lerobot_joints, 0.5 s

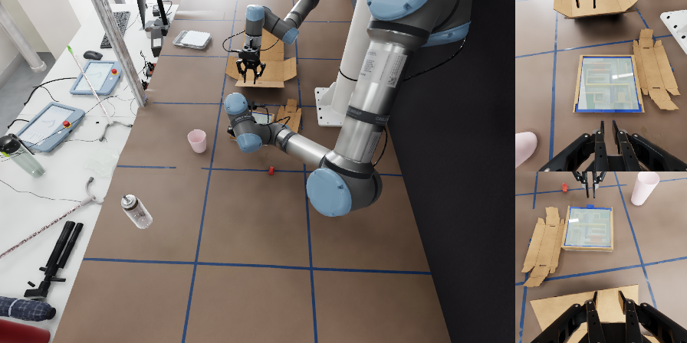R joints 32 -55 93 -71 112 -9, 453 -64 99, 8 25 -96, 99 -14 5, 45. L joints -43 -109 -90 -129 -130 32, 456 271 60, -6 -34 -94, -98 18 0, 20. Camera 372 1111 1020, 2 -57 -82, -100 -3 -1
{"right_j1.pos": 32.4, "right_j2.pos": -54.8, "right_j3.pos": 93.0, "right_j4.pos": -71.4, "right_j5.pos": 112.3, "right_j6.pos": -8.9, "right_grip.pos": 51, "left_j1.pos": -43.3, "left_j2.pos": -108.7, "left_j3.pos": -89.9, "left_j4.pos": -129.2, "left_j5.pos": -129.8, "left_j6.pos": 32.0, "left_grip.pos": 23}

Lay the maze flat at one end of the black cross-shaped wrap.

{"right_j1.pos": 26.8, "right_j2.pos": -45.4, "right_j3.pos": 88.2, "right_j4.pos": -69.9, "right_j5.pos": 109.2, "right_j6.pos": -0.9, "right_grip.pos": 51, "left_j1.pos": -43.3, "left_j2.pos": -108.7, "left_j3.pos": -89.9, "left_j4.pos": -129.2, "left_j5.pos": -129.8, "left_j6.pos": 32.0, "left_grip.pos": 22}
